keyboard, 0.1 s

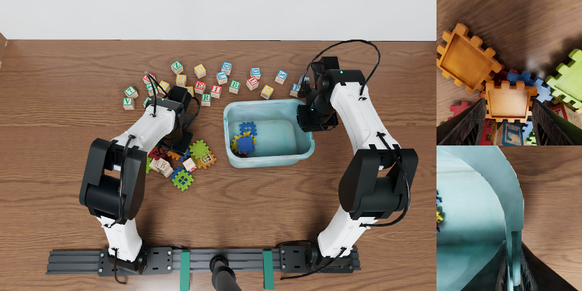R 278 790 346, -1 100 -2, 100 1 7, 13. L -120 868 308, -4 100 -3, 93 2 -36, 50. Camera 893, 2 94 35, 100 -2 0

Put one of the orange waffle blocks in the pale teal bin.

R> x7 L> d6 r22 w1 i1 l1 x12
